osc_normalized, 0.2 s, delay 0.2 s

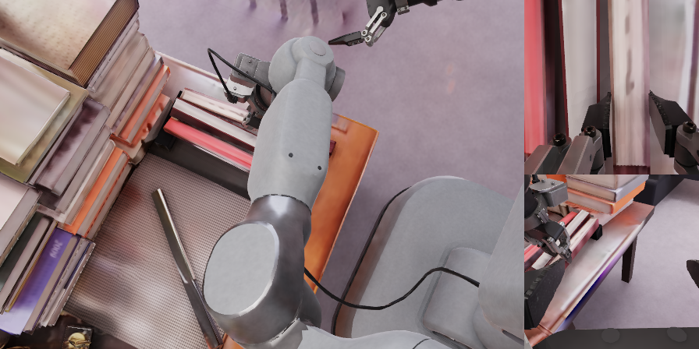R 416 -278 190, 76 52 -40, 57 -82 1, 100. L 475 -90 41, 28 5 -96, 18 -98 0, 27. Camera 289 194 965, 11 -20 -97, -88 -48 0

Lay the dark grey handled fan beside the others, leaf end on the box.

[0.000, 0.000, 0.000, 0.000, 0.000, 0.000, -1.00, 0.000, 0.000, 0.000, 0.000, 0.000, 0.000, 0.15]
